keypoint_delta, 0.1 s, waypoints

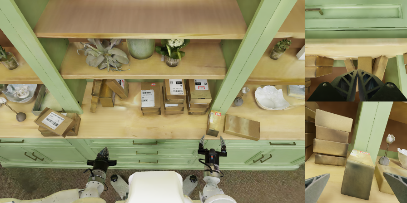R 325 1013 407, 20 5 98, 96 -23 -18, 86. L -265 1013 349, 1 40 91, -100 -1 2, 0. Camera 1085, -1 84 54, 100 1 0

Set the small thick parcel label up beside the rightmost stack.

R495522510509479506519508490 L500499501
